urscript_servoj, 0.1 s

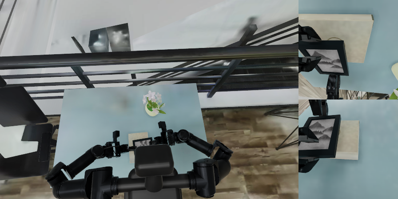R joints -15 -41 53 -108 -117 43 -43, 235 -16 89, -4 58 -81, 7 -81 -58, 32. L joints 5 64 -40 -116 113 36 15, 206 125 92, 6 -70 -71, 6 -71 70, 32. Camera 56 7 1416, 37 -2 -93, -7 -100 -1
servoj([-0.2542, -0.7203, 0.9265, -1.8809, -2.0397, 0.7479, -0.7534]) # right
rq_move(179) # right
servoj([0.0951, 1.1140, -0.7019, -2.0181, 1.9705, 0.6289, 0.2634]) # left
rq_move(179) # left

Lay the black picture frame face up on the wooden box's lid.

servoj([-0.2329, -0.6534, 0.9399, -1.8943, -2.0296, 0.6888, -0.7849]) # right
rq_move(183) # right
servoj([0.0665, 1.1439, -0.6920, -1.9780, 1.9590, 0.6947, 0.1756]) # left
rq_move(183) # left
